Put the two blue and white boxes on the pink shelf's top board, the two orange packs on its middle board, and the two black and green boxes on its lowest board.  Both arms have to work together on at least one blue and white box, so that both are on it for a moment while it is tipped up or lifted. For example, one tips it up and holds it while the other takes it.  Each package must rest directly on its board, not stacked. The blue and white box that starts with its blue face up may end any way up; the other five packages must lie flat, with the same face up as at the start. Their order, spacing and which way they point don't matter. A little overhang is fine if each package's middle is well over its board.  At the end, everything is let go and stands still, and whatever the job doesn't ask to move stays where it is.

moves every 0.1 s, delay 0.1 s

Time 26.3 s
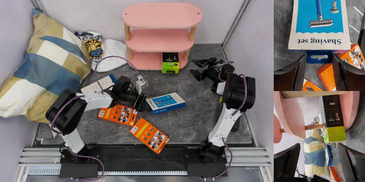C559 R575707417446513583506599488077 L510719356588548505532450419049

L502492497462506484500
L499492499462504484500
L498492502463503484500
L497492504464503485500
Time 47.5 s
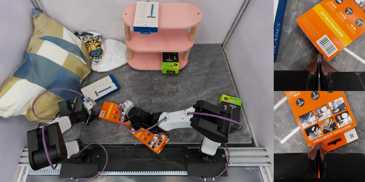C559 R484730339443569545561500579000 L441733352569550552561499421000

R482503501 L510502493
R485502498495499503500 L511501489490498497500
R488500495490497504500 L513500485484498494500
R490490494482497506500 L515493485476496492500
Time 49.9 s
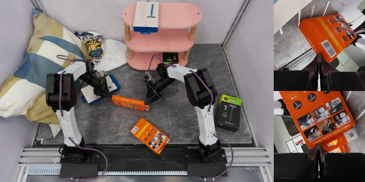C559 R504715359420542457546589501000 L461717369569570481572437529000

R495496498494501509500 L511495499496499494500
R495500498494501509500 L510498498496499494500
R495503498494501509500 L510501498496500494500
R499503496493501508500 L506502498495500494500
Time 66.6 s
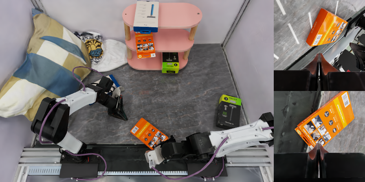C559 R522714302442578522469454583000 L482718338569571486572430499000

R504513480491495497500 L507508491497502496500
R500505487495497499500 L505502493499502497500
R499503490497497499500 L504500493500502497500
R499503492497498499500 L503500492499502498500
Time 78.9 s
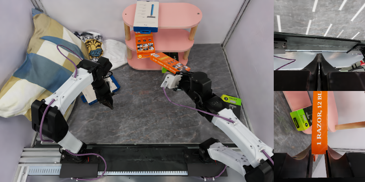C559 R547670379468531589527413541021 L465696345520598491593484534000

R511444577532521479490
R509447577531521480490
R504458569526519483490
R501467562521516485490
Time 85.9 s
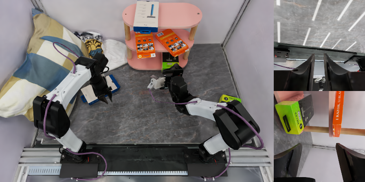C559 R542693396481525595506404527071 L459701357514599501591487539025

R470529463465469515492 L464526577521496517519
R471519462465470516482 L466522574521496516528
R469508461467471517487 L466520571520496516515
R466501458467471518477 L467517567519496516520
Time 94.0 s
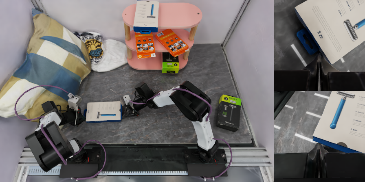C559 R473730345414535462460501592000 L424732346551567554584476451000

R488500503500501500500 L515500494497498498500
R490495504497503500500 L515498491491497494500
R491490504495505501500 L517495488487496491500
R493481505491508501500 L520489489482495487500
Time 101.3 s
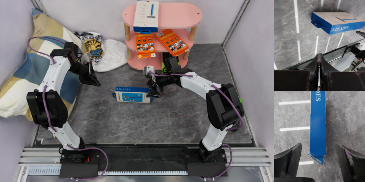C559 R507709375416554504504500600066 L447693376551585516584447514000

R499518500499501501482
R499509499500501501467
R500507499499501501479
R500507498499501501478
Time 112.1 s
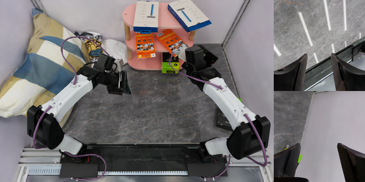C559 R581669390542546578549416523077 L484692362552580530585454476053

R537555487478523529500 L550494497530505504514
R534552487478523529500 L547492497530505504519
R530549488479524529500 L546490498530504503510
R526546488479524529500 L545489498529504503510
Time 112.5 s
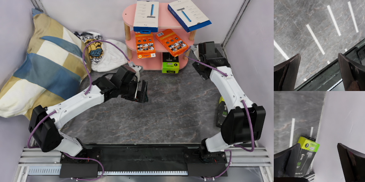C559 R595684388545570555574436521077 L502692355554574540582465454078

R523544487479524529500 L545492499528505503500
R520541486479524530500 L544495500528505505500
R517539484478525530500 L544492500528505504500
R513536483478525530500 L544486500528505502500
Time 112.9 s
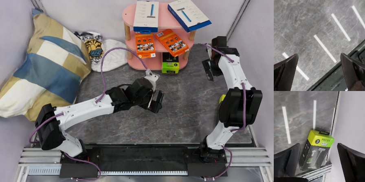C559 R604696387536588531591460508077 L517692348557567547576479439085

R510534482478525531500 L545480500527504500500
R506532482479525530500 L542481501524503499500
R504528482479525530500 L539484501521502499500
R502523486483520525500 L527491504515500499500
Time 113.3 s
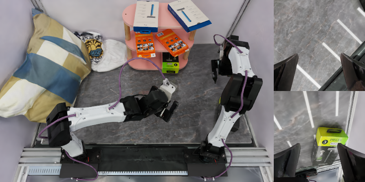C559 R611707387518598509598483488077 L530691342560560553570493429085

R501519489485516521500 L518495506511498499500
R497510488489510515500 L509494510508497498500
R494503488492506510500 L505491511507496498500
R493499487494503508500 L504489510507496498500
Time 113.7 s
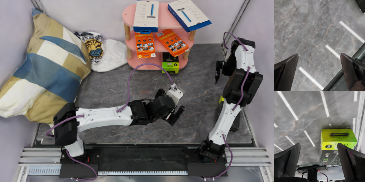C559 R614714387504600498596496474077 L536693341561558555568498427085

R494497488495501506500 L503489510506496498500
R495497489495500505500 L503490509506497498500
R497497490496500505500 L502492509506497498500
R497497491496500504500 L502493508505497498500
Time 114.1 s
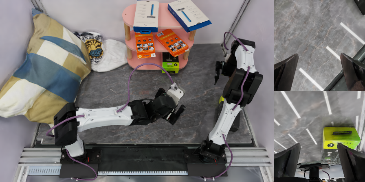C559 R613714386501600496596498473077 L536692342561556556569499427085

R499498494497500503500 L502495505504498499500
R500500496 L501497503
R500502498
R500503499
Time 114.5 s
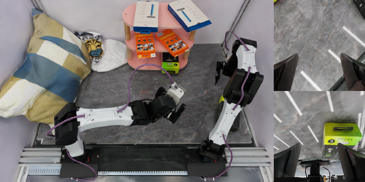C559 R612712384498600494596500472077 L536690344560553560570501429085

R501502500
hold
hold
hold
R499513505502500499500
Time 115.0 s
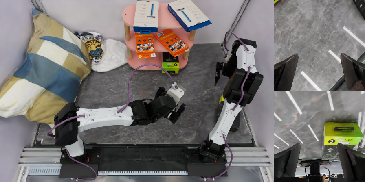C559 R612713384498600492596500472077 L537690344560553560570501429085

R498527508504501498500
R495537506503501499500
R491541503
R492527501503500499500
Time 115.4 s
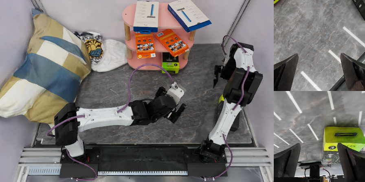C559 R612720383497600491596500472077 L537690344560553560570501429085

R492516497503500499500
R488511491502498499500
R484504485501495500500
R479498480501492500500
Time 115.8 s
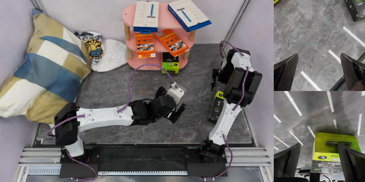C559 R611726383498600494596500473077 L537690344560553560570501429085

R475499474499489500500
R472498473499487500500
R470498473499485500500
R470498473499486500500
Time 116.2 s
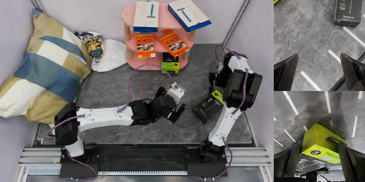C559 R606726377499600494598500481077 L537690344560553560570501429085

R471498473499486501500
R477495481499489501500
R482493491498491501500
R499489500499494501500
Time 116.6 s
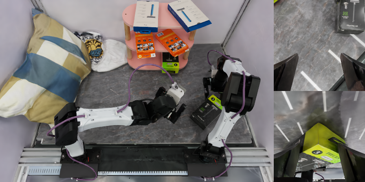C559 R600726370500600492600500493077 L537690344560553560570501429085

R514485502499495501500
R529482503500497500500
R539484502500498500500
R543488498500500500500
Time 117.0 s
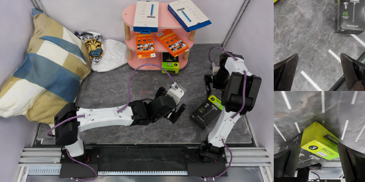C559 R603722373499600494600501497077 L536690344560553560570501429085

R541489498500500500500
R526492499
R512495499
R501498498
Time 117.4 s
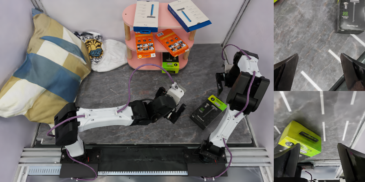C559 R616719373499600496600501494077 L536690344560553560570501429085

R497499498
R498499499
R498499500
R498500500
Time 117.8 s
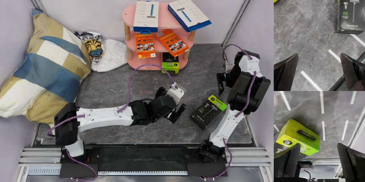C559 R617719372498600495600501495077 L536690344560553560570501429085

R498500501
hold
hold
hold
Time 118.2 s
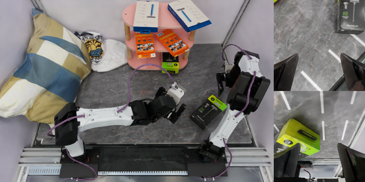C559 R616719372498600495600501496077 L536690344560553560570501429085

hold
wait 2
R500493492506490503500 L502496506505510498500
R498486485512479506500 L503492512509520496500
R493480465518470509500 L495499522515528495500
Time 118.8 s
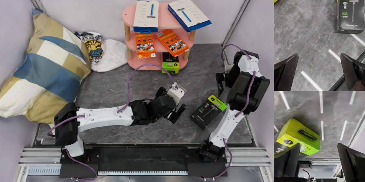C559 R616719372498600494600502500077 L537690344562553558568502426085

R490473452525466511500 L485506532519531495500
R488475451528468511500 L482512530520530495474
R485482457528470510500 L485513523519529495474
R482494470526473510500 L490512513518527495460
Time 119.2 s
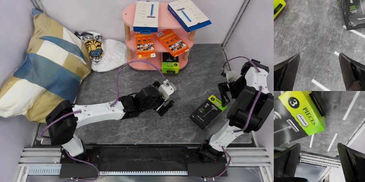C559 R613712354489599509596508528077 L529697355573547549551510415069

R479501476524475510500 L491510508517526495476
R478503483524477509500 L493506506518525494460
R477503488526477508500 L493506506518524494475
R477507493528478507500 L489515509518523494470
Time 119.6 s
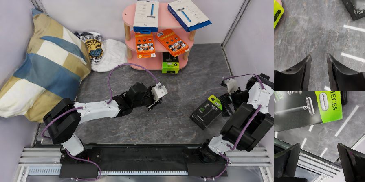C559 R608711344478595523587509549077 L524703360582541539534519408023

R477511496530479507500 L487525509518523496485
R485522501524485505500 L490530505512518498492
R492530506519490503500 L494530500507513501500
R496536510513495502500 L499518494504509500500
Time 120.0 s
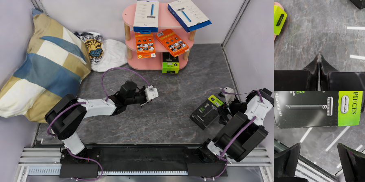C559 R603716339468588535577503563077 L519710366588536531521530407000

R498539509510499502500 L501509492503506499500
R495531511507502503500 L500509492502504500500
R492522513506503503500 L499511492501504500500
R489510517506505503500 L498511493500503501500
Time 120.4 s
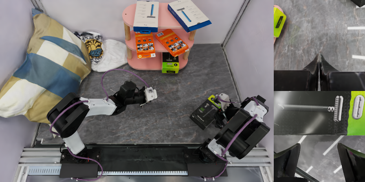C559 R602727339466586537575502566077 L519710366589534529518532407000

R483505518505506504500 L498512492500503501500
R477503518505508505500 L498512493500503501500
R474501519505510505500 L499511493500503501500
R471500520505512504500 L500507496
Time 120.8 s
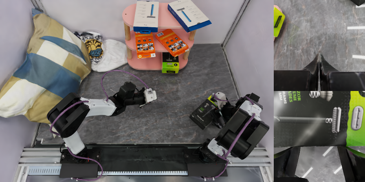C559 R599729343467586539577500564077 L519712365590534528517532407000

R470499522504512504500 L501502498
R470500522504513504500
R472500522503514503500
R473501522503515503500
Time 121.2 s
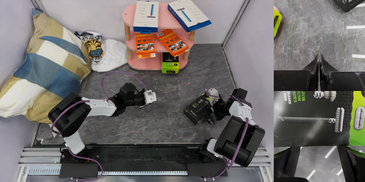C559 R590728348469585542580500560077 L519713364590534527515533407000

R473500524504515503500
R473500527504516503500
R472500529505516503500
R470499532506517503500
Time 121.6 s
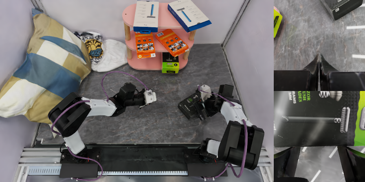C559 R581728353473586543585500553077 L519713364590534527515533407000

R469500534505517503500
R468500537505517503500
R468499540505517503500
R470494542507515503500
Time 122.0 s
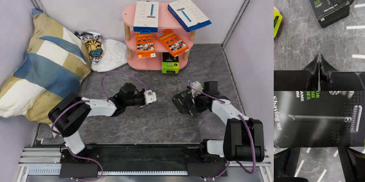C559 R571731358477587543589501545077 L519713364590534527515533407000

R472489544509512503500
R483485527508509503500
R492483511506506503500
R498471502505503503500
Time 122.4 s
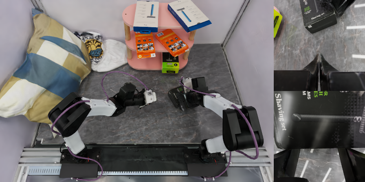C559 R563731364481588544592501539077 L519713364590534527515533407000

R498459498504501503500 L499501499
R499451503505494506500 L501499499499500501500
R500450508505488508500 L504497499
R515461520505479514495 L515496499499501501500
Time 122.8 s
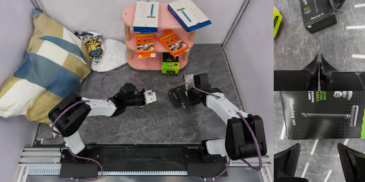C559 R563721365479586547592501539077 L519713364590535527515533407000

R528471530506473520495 L525494500500502500500
R532482533506472523474 L530492504500502499500
R525489528508472524477 L528493506500502499500
R511489520510473524461 L522494507
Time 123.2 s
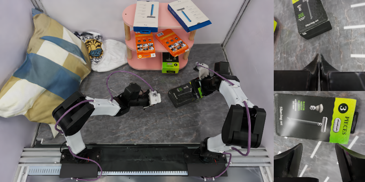C559 R576713375462581544585512551060 L525713362591535522510532406000

R504485517512475524476 L519492506500500500500
R503484518513478525463 L520490505500500499500
R504484519513481525479 L520489505501500499500
R505492519512486524478 L520496506501500499500
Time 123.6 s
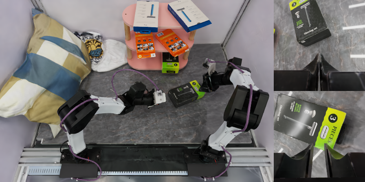C559 R582713382439570537569523568015 L531712362592535520508533406000

R505499518511489523493 L518503506
R500498511509493518500 L513504506
R497493506507496514500 L509499507
R494487502506499510500 L506490508501498497500
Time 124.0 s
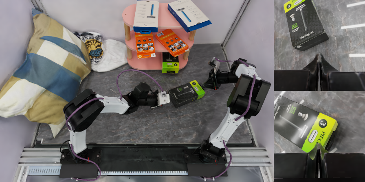C559 R585716387426558533558530576000 L535716362591537517505531405000

R495484503506500508500 L506486509502498497500
R496486503506501507500 L506486509502498497500
R497487503505501506500 L506486509502498497500
R498488503504501506500 L505489507501498497500
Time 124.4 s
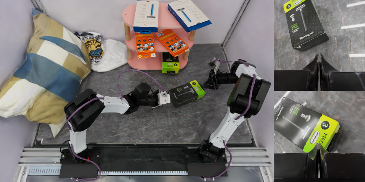C559 R584716387423555533555530578000 L535715362591536518505532405000

R499490502503501504500 L502495505
R499492501503501503500 L500499503
R499495501 L500499502
R499497501 L500499502
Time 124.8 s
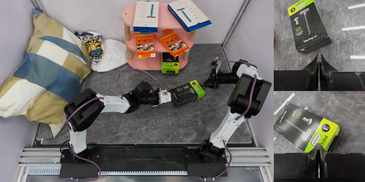C559 R584714387421551535555531578000 L536713363592535519507532406000

R500498500
hold
hold
hold
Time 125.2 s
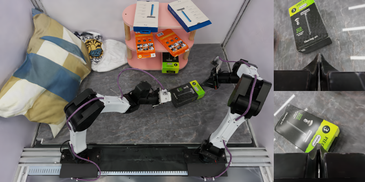C559 R584712388421550536555530578000 L536713364592534519508532406000

R500503499
R500503499
R500503499
R500503498
R500503498
R510505493494500492500 L508500499
R521507488490499485500 L516501498500499501500
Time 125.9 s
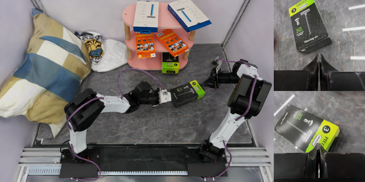C559 R584713387421550536555530578000 L537713364592534519508532406000

R529508489490500480500 L523501498501499500500
R534506493492500478500 L527502494501500499500
R526517498497500484500 L520517493
R517529502500499489500 L513528497501500499500
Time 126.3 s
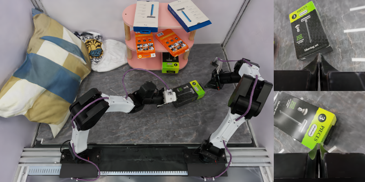C559 R589715385429562533559528576000 L543713364592533520508534406000

R509539502500499493500 L505540499500499500500
R505548499499499496500 L502545499
R502540497497499497500 L501533497499500501500
R499530497496499498500 L500521496
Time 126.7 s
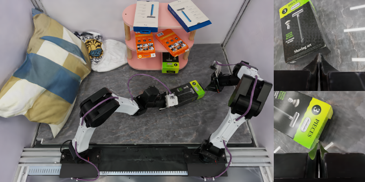C559 R591722385432565533560525576000 L546725365592534520508533406000

R498518497497499498500 L502508496
R496513498498500498500 L505502497499500500500
R491512493497500498500 L509502499
R486509491497500498500 L513502501
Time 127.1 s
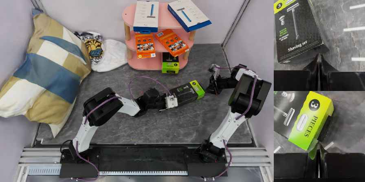C559 R590727384432565533561525575000 L546728365592534520508533406000

R485505492497499498500 L513502500
R485501492497499498500 L510503498
R482497490491501501500 L507498497496500500500
R480495487486504504500 L505493496493500499500
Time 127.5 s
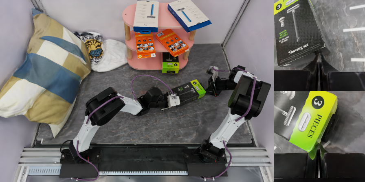C559 R590728383435568536563520575000 L549728366592534520509532406000

R477489487480508505500 L502484496488499497500
R474483487476511506500 L500476497485499495500
R468478487471515507500 L495466498480499491500
R463474486467519508500 L490456497477499489500
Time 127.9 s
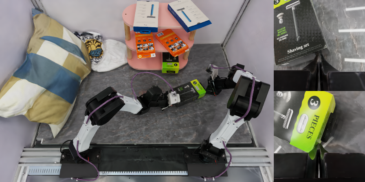C559 R590727383440572535569525568000 L549729366591536519512522403000

R458473482463524509500 L484447498474499486500
R454473480460527510500 L479440499473499483500
R450474478457530512500 L473443497472500482500
R446474479456532513500 L470448495471502482500
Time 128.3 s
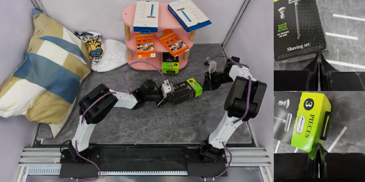C559 R584720384445578530580539545000 L542723369592535516520493402000

R443475479455533514500 L467455494470503482500
R443475481455534513500 L467458492469504482500
R443477484455534514500 L467460493469504483500
R444479487455534514500 L468463493468504484500
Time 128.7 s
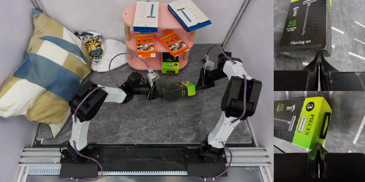C559 R573715382447582520585553505000 L528717373595529514525460412000

R447484491456533515500 L471466494469503485500
R450490493456531515500 L474469494469503486500
R456494497458529516500 L479474495471503487500
R461495501460527516500 L483478496471503488500
